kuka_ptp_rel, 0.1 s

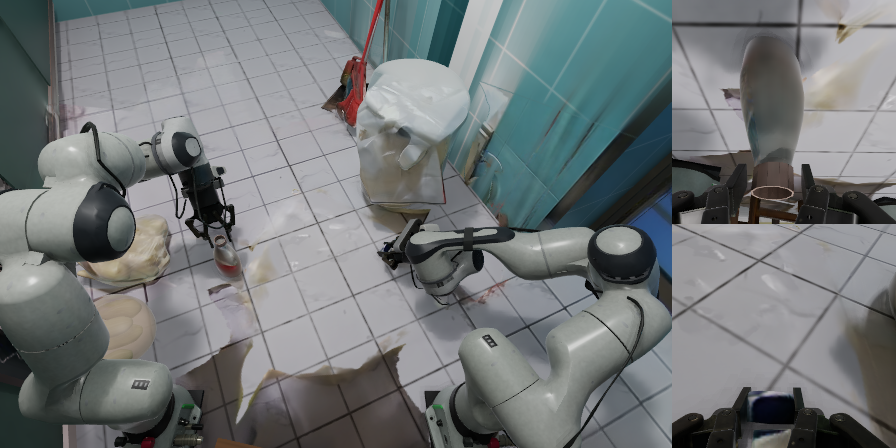R joints 118 -66 -119 -150 16 208 -103, 499 -221 20, 46 57 -68, 82 -56 9, 38. L joints 0 21 -4 -111 -16 94 -22, 438 284 164, -58 -27 -77, 42 -91 0, 49. Camera -122 -31 1108, 55 -2 -83, 0 -100 2

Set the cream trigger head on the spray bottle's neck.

R: PTP_REL {A1 0.01, A2 0.03, A3 0.01, A4 -0.11, A5 -0.03, A6 0.16, A7 0.01}
R: GRIP(0.0)
L: PTP_REL {A1 -0.02, A2 -0.15, A3 0.00, A4 -0.20, A5 0.03, A6 0.21, A7 0.03}
L: GRIP(7.2)
